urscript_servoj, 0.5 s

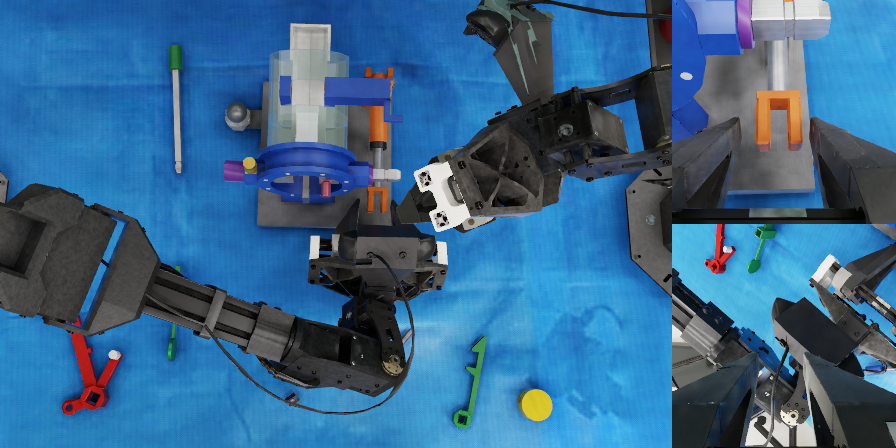R joints 3 -19 27 7 41 64, -36 -83 271, -11 66 -75, 39 -66 -64, 20. L joints -18 58 -33 -120 -92 60, 13 -66 54, 90 -3 -44, -4 -100 0, 31. Camera -168 -2 809, 21 -2 -98, 1 -100 2
servoj([0.0553, -0.3347, 0.4767, 0.1145, 0.7118, 1.1212]) # right
rq_move(165) # right
servoj([-0.3141, 1.0130, -0.5705, -2.0952, -1.6072, 1.0497]) # left
rq_move(114) # left

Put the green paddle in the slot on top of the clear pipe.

rq_move(170) # right
servoj([-0.3904, 0.8323, -0.3492, -2.2518, -1.5639, 0.9775]) # left
rq_move(120) # left
